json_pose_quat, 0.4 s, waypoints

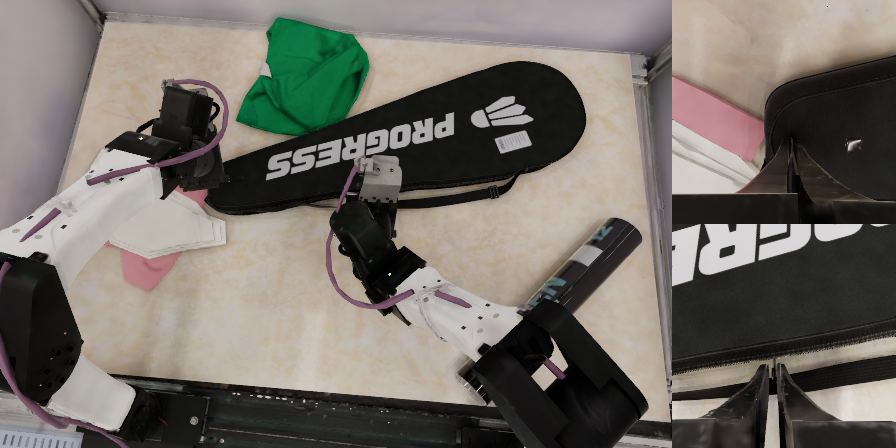R 396 -29 33, 86 4 -50, 5 -100 0, 5. L 408 257 46, 42 10 -90, 25 -97 1, 0. Camera 149 3 776, 25 3 -97, 10 -99 -1
{"right": {"position": [0.396, -0.029, 0.033], "rotation": [0.010, -0.866, -0.022, -0.500], "gripper": 0.005}, "left": {"position": [0.408, 0.257, 0.046], "rotation": [0.021, -0.968, -0.125, -0.219], "gripper": 0.000}}

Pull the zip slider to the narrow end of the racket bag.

{"right": {"position": [0.375, 0.046, 0.033], "rotation": [0.004, -0.870, -0.019, -0.494], "gripper": 0.000}, "left": {"position": [0.400, 0.261, 0.037], "rotation": [0.029, -0.971, -0.127, -0.202]}}
